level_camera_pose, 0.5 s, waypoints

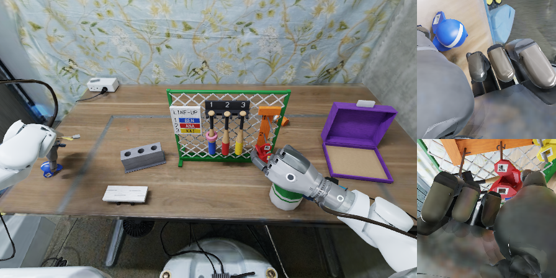R 150 473 379, -13 33 93, 73 67 -14, 42, tips -56 -135 236, -56 -191 238, -22 -139 139, -2 -145 134, 13 -153 126. L -569 577 450, -52 80 -31, -51 0 86, 65, tips -60 134 219, -62 214 220, -21 151 135, -3 156 125, 14 163 110. Camera 630, -2 73 69, 100 2 0
R537618345487533593573567486042t500500500i500500500m500500500r500500500l500500500 L358644362448580469449500586065t500500500i500500500m500500500r500500500l500500500

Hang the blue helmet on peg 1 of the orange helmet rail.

R538619349487533593573567486000 L356646362447579469448499586067i500499500
